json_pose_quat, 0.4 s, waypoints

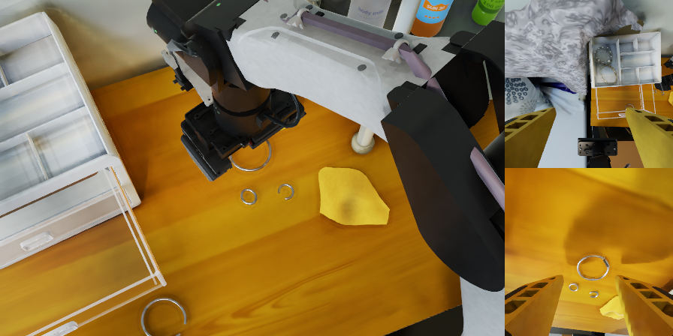R 340 -108 35, 0 -1 -100, 25 -97 1, 68. L 282 268 310, 47 -2 -88, -1 -100 2, 94. Camera 68 1 743, 32 -14 -94, -39 -92 0
{"right": {"position": [0.340, -0.108, 0.035], "rotation": [0.005, 0.992, 0.125, -0.003], "gripper": 0.068}, "left": {"position": [0.282, 0.268, 0.310], "rotation": [0.012, 0.970, -0.001, 0.244], "gripper": 0.094}}

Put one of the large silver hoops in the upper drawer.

{"right": {"position": [0.339, -0.111, 0.027], "rotation": [0.002, 0.992, 0.128, -0.010], "gripper": 0.069}}
